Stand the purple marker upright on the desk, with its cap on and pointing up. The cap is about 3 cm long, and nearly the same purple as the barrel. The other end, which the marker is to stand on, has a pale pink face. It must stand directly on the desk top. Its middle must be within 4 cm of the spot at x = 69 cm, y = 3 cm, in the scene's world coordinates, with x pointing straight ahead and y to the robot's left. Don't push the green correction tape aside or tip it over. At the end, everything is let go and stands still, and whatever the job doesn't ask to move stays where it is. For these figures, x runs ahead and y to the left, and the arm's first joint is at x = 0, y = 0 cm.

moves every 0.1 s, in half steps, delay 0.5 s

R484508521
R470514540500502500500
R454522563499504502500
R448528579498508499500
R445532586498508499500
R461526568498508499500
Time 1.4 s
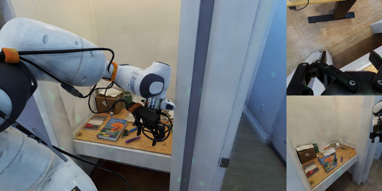C525 R499618375480597486426494567087e433518302

R464526571500508500500
R466524575500510500500
R465526586500510500500
R472520574499508502500
R474522581499508502500
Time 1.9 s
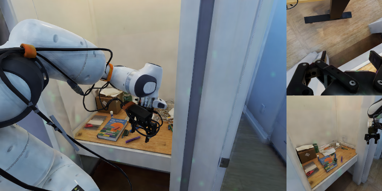C525 R490622387479597485427495568087e435518306

R476524587499510502500
R473526598499512502500
R478522581499510502500
R480524585497510500500
R484526591497510500500
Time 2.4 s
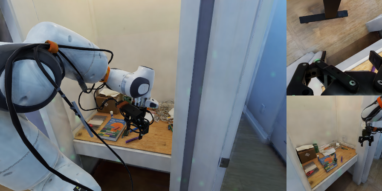C525 R483627397478596485429495570087e439517313

R481530601499510502500
R485524586499510502500
R488528589499510502494
R491530594499512502494
R493534602499512502495
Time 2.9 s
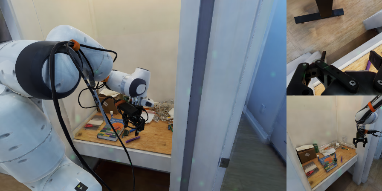C525 R479632410478596485431496573087e443517323

R493528588499510502500
R498532592498510503500
R501534594498512503500
R504538604498514503500
R503532588498512503500
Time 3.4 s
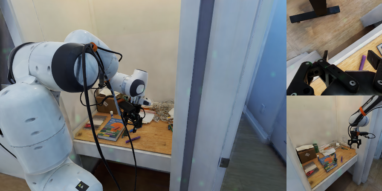C525 R476637424477596485434496575081e449520335

R507536590498512503493
R511540594498512503493
R514544601498514503494
R512536584498512503500
R516542582496514502500
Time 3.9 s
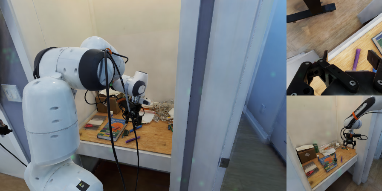C525 R476643437475596484438497578081e454525347

R518544579496514502500
R519544577496514502500
R520542570495514504500
R514530554496512502500
R510528540493510502500
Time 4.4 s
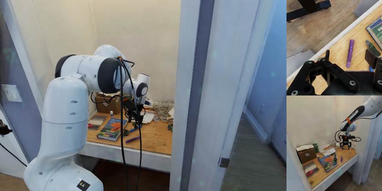C525 R478651450474595484442497581074e460533359

R507524528493510502500
R504522521493510502500
R504520518493510502500
R504516515493510502500
R502514514496510502500
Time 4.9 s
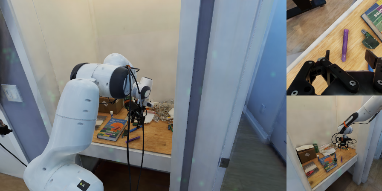C525 R481658459472595485447497585074e464540368

R502512514496508502500
R501512516496508502500
R501510516496508502500
R500506513496506502500
R500502510496506502500
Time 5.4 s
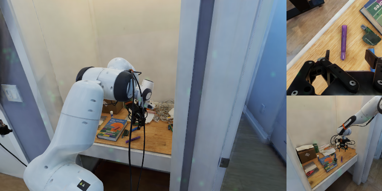C525 R482663462471595485450499587074e466545372

R498498509496506502500
R498494506
R496494505
R498494503
R499498502
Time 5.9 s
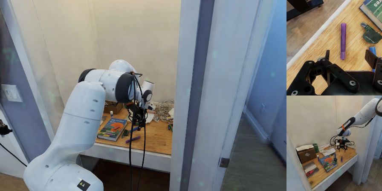C525 R483666463471594485452499588074e466547373

hold
hold
hold
hold
hold
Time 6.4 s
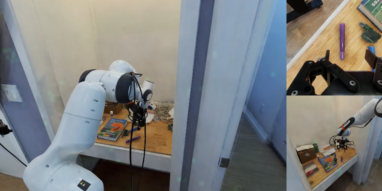C525 R482665464470594484454500589074e466548374

hold
hold
R494512498499500504462
R491526496496500509462
R483550492491500518465
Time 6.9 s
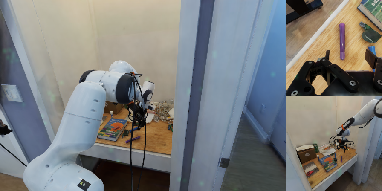C525 R482665464469594484454501589074e466548375

R482570491489498524475
R482582494487498530486
R485582496487498533500
R490564503493498530500
R492552507494498528500
R493538510496498525500
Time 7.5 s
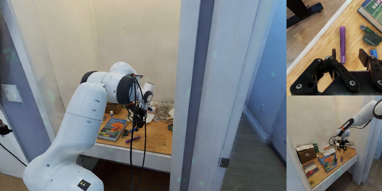C525 R480670462464591480455502589041e468552377

R493530510497498523500
R494526511500498520500
R496522509500498517500
R497520508502498514500
R498518506503498510500
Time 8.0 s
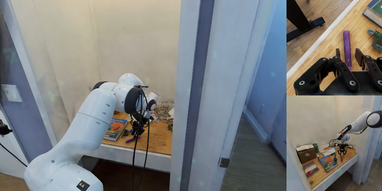C525 R477682460450582472455504589036e473565382

R498518506505498506500
R496516505505498506500
R499510504505498506500
R501506506506498505500
R501502506506498505500
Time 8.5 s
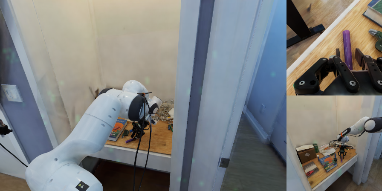C525 R475687460445577469455503589036e475573385

R501500506506498505500
R501500506506500505500
R502500504505500504500
R502502504
R503502502
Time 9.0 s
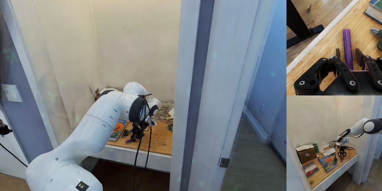C525 R475689460444577469455503589036e476575385

R502504504
R500504503
R500504503
R500504503
hold
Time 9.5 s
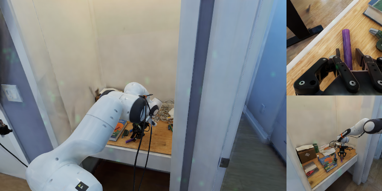C525 R475689460443576470455501589036e476575385

hold
hold
hold
hold
hold
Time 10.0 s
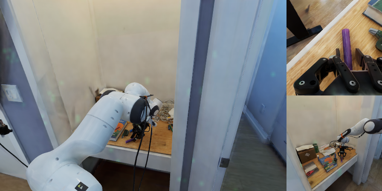C525 R475689461442576471455500589036e477575385

R501500498500498500464
R501500498500498500464
R501500498500498500467
R500500500500498500477
R501500498500498500483
R501500498500500500483
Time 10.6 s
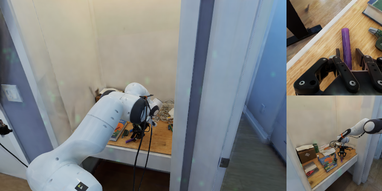C525 R475689461442576471455500589035e477575385

R500500500500500500483
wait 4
R503476500500500497490
R506452499
R516432499508504483490
R522416497513510470490
R531410489515514456490
R534410475516518449490
R539418465514520448490
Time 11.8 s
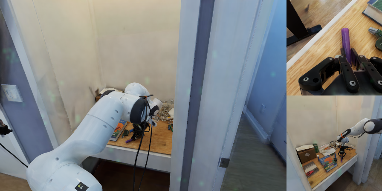C525 R475689461442576471455500589017e477574384

R543426457514520448490
R552438454513520447490
R557448455513522447490
R561456459513522447490
R562460462514522448490
